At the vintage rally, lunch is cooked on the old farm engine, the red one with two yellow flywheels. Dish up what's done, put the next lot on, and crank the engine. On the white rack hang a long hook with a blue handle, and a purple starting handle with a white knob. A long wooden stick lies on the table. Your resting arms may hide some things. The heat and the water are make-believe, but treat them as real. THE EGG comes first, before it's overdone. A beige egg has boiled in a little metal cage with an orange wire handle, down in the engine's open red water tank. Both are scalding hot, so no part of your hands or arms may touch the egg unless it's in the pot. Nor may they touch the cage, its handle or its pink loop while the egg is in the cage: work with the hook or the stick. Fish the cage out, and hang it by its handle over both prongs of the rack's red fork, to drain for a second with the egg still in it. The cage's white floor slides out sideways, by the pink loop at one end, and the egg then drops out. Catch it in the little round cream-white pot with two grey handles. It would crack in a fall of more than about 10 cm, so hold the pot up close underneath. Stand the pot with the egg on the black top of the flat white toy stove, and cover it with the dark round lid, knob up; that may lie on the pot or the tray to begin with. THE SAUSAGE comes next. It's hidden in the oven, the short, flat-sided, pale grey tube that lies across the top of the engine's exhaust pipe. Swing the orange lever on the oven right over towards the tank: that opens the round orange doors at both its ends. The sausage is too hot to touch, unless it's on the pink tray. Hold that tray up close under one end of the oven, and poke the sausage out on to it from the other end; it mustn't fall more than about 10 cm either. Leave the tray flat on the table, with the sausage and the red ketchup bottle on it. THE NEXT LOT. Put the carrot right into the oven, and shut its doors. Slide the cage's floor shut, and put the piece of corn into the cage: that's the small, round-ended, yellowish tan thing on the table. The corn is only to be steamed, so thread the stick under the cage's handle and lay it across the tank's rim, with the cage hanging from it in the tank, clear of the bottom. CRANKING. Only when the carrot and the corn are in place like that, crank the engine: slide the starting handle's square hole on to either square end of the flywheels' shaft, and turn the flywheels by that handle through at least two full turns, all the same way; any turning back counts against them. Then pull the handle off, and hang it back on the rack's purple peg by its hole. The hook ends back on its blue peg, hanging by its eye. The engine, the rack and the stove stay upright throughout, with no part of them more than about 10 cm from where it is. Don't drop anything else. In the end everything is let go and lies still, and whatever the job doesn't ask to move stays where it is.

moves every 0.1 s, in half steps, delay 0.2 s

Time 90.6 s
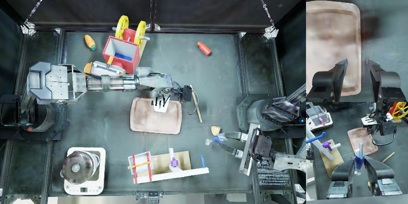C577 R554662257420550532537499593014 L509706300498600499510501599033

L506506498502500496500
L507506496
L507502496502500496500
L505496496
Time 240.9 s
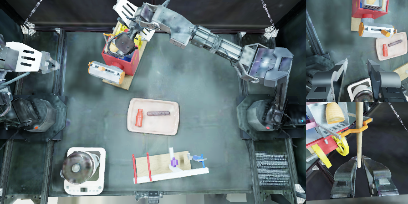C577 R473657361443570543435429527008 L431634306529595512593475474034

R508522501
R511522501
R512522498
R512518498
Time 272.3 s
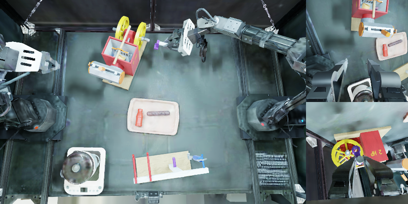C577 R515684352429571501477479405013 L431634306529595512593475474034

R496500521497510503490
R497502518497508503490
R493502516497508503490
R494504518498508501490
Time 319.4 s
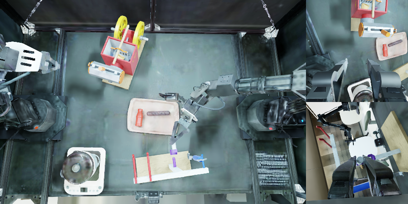C577 R518671253440520423526596505012 L431634306529595512593475474034

R500500487
R503500487
R503500487
R504498486
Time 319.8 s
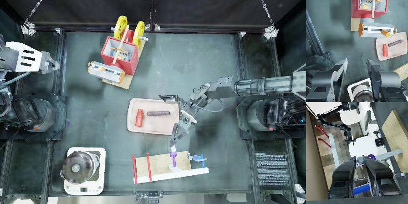C577 R517671251440520423526596505012 L431634306529595512593475474034

R504498489
R502498493
R503498495
R502496496
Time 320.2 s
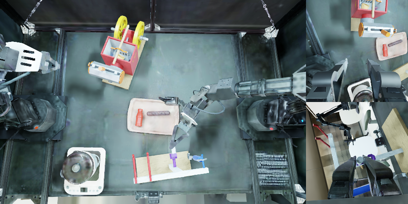C577 R517672249440520423526596505012 L431634306529595512593475474034

R502496496
R502498496
R502498496
hold
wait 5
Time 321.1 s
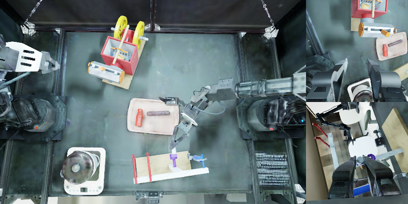C577 R518672249440520423526596505012 L431634306529595512593475474034

hold
R500498500
R502500496
R501500492
R501500486
R502500483
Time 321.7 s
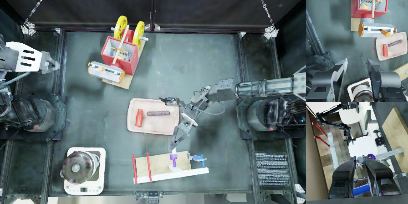C577 R518672249440520423526596505012 L431634306529595512593475474034

R502500483
R502500483
R502500483
R502500490
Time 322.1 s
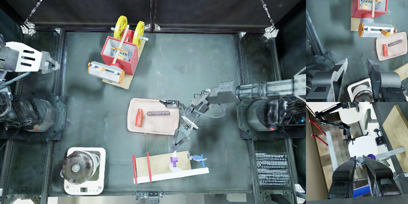C577 R518672246440521423526596505012 L431634306529595512593475474034

R501500494
hold
hold
R488502494
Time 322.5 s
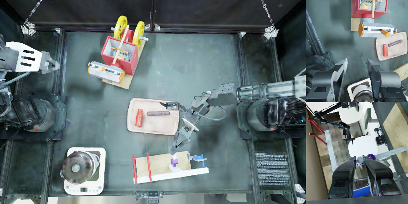C577 R518672245440521423526596505012 L431634306529595512593475474034

R472504491
R461512490
R457518491
R461526496
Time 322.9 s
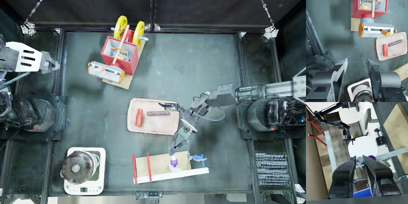C577 R517672244440521423526596506012 L431634306529595512593475474034

R463530496
R472538500
R478544502
R487542506
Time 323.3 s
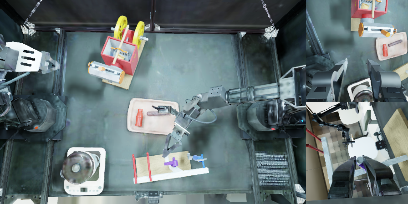C577 R511676242440520422526596505012 L431634306529595512593475474034

R496548508
R506546511
R513546510
R513536510
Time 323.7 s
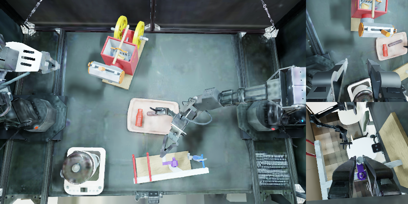C577 R510682242440520422525597506012 L431634306529595512593475474034

R518532509
R522528511
R523526509
R516518510
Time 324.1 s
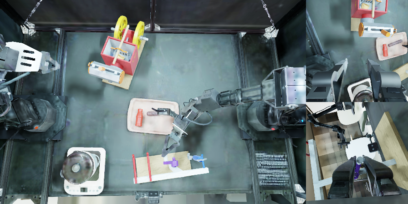C577 R512686242440520423525597506012 L431634306529595512593475474034

R516514507
R516512507
R519512508
R519510508
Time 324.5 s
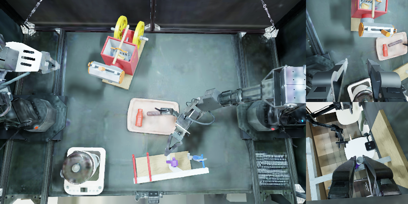C577 R515688243440521423525597506012 L431634306529595512593475474034

R516506507
R510506510
R505504509
R502504512
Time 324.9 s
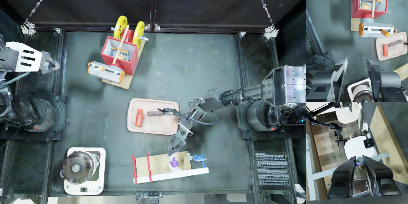C577 R518689243441520422526596505012 L431634306529595512593475474034

R499502511
R500504510
R502504509
R500504510
R499502506
R500504503
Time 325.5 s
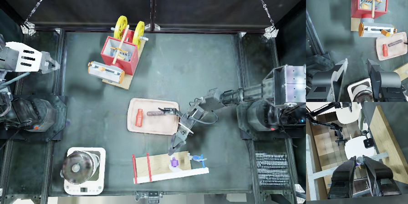C577 R518689243440520422526597505012 L431634306529595512593475474034

R501504502
R500504503
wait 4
R501502502500502500523
R500502503500502500523
R498500501500502500518
R501498494
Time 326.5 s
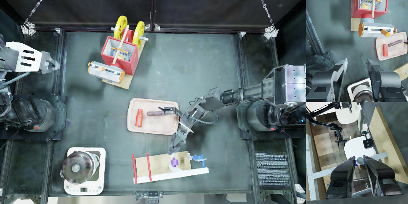C577 R519690244440521423526596506024 L431634306529595512593475474034

R501500494
R502498493
R502498493
R501498494
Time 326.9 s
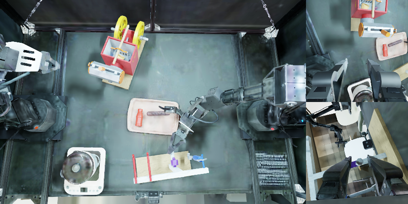C577 R518690245439521424526596506034 L431634306529595512593475474034

R502498496
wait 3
R516494520
R534490539
R541478562
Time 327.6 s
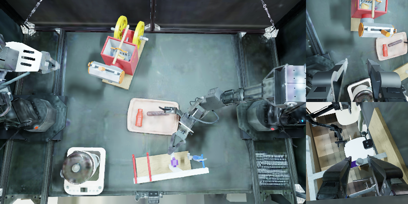C577 R519690244440521423526596506034 L431634306529595512593475474034

R544470570
R532476549
R539460551499500498512
R551440562499500498512
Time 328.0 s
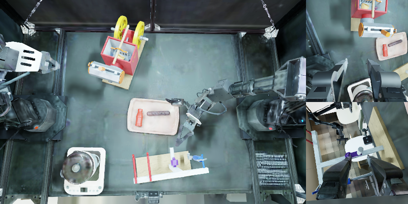C577 R526686253440520423525597506034 L431634306529595512593475474034

R560424580500502500516
R564422585502502499511
R566422581502502499506
R564420579
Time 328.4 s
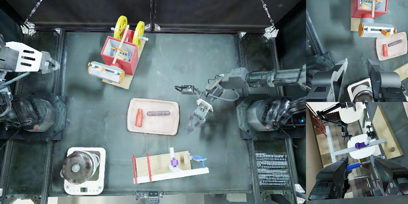C577 R535674263440519423525597505052 L431634306529595512593475474034

R540450552
R516478529
R499496511
R495498509
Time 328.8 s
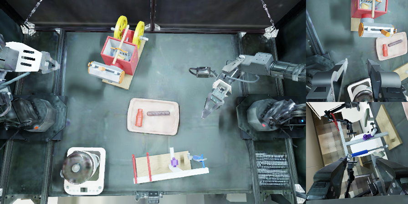C577 R545663274439519423525597504055 L431634306529595512593475474034

R492498512
R492498509
R492498509
R495502507
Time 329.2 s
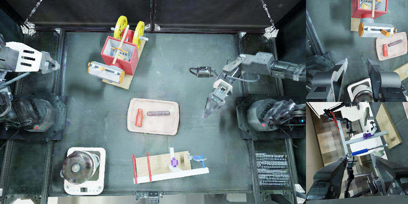C577 R545662274440520423525597505055 L431634306529595512593475474034

R497502505
R498502504
hold
hold
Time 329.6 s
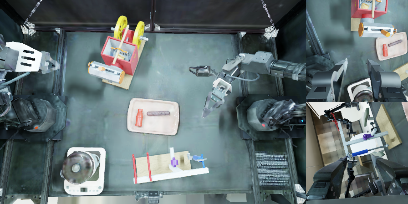C577 R544662275440520423525597505055 L431634306529595512593475474034

hold
hold
hold
hold
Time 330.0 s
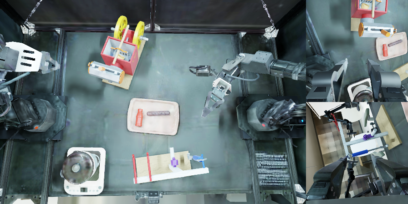C577 R544662275439520423525597504055 L431634306529595512593475474034

hold
hold
hold
hold
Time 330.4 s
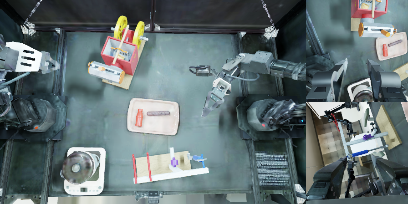C577 R544662275439520423525597504055 L431634306529595512593475474034

hold
hold
hold
hold
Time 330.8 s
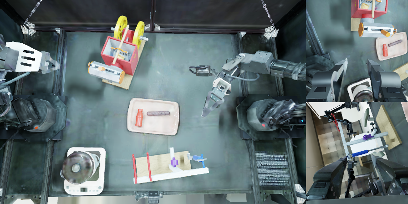C577 R544662275439520423525597504055 L431634306529595512593475474034

done
